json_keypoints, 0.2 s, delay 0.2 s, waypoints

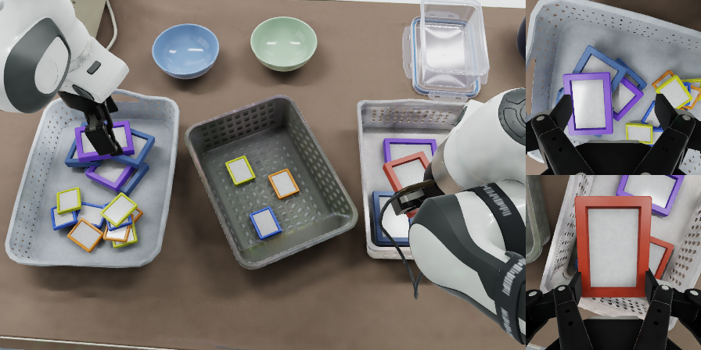R 393 -222 112, 23 4 -97, 39 -92 6, 66. L 479 291 120, 2 -10 -99, -96 -30 1, 87. Camera 11 -2 858, 48 4 -88, 8 -100 -1
{"right": {"points": [365.5, -226.2, 228.8, 376.5, -182.1, 109.7, 409.7, -261.4, 114.5]}, "left": {"points": [477.4, 303.4, 239.5, 428.5, 275.2, 120.9, 530.4, 306.7, 119.4]}}

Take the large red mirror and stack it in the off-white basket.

{"right": {"points": [353.3, -258.9, 203.3, 376.2, -233.3, 83.1, 387.0, -302.2, 91.0]}, "left": {"points": [490.6, 354.7, 219.9, 438.6, 332.0, 101.3, 541.7, 361.9, 99.0]}}
